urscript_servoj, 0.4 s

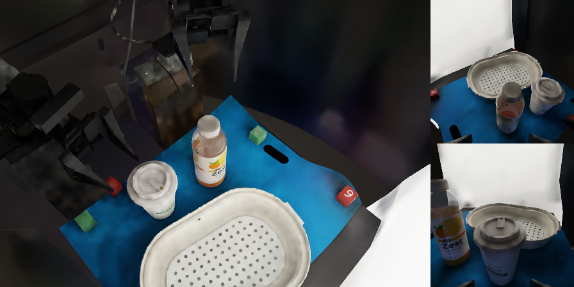R joints 18 68 3 58 3 1, 302 -157 82, 96 27 -12, 27 -96 -2, 74. L joints -28 71 58 -14 5 2, 329 60 212, 74 -50 -45, -55 -83 0, 74. Camera 653 -232 670, -40 36 -84, 68 74 0
servoj([0.3216, 1.1884, 0.0531, 1.0129, 0.0485, 0.0258]) # right
rq_move(0) # right
servoj([-0.4860, 1.2308, 1.0036, -0.2450, 0.0873, 0.0411]) # left
rq_move(0) # left

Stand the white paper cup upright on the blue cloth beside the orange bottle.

servoj([0.3213, 1.1493, 0.0564, 1.0018, 0.0398, 0.0232]) # right
rq_move(1) # left
